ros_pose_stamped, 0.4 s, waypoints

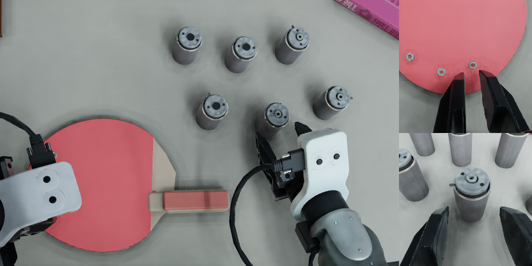R 319 -228 29, 87 22 -44, 24 -97 0, 47. L 236 43 33, 12 -48 -87, -97 -25 0, 13. Camera 147 -3 733, 24 -17 -96, -6 -98 16
right_pose: {position: {x: 0.3187, y: -0.2279, z: 0.0291}, orientation: {x: -0.842, y: -0.102, z: -0.525, w: 0.066}}
right_gripper: {position: 0.0468}
left_pose: {position: {x: 0.2363, y: 0.0427, z: 0.0326}, orientation: {x: 0.765, y: -0.591, z: 0.203, w: 0.158}}
left_gripper: {position: 0.0127}

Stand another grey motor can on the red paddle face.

right_pose: {position: {x: 0.3309, y: -0.2197, z: 0.0718}, orientation: {x: -0.872, y: -0.105, z: -0.475, w: 0.062}}
right_gripper: {position: 0.0473}
left_pose: {position: {x: 0.2365, y: 0.0427, z: 0.0325}, orientation: {x: 0.765, y: -0.591, z: 0.204, w: 0.157}}
left_gripper: {position: 0.0130}
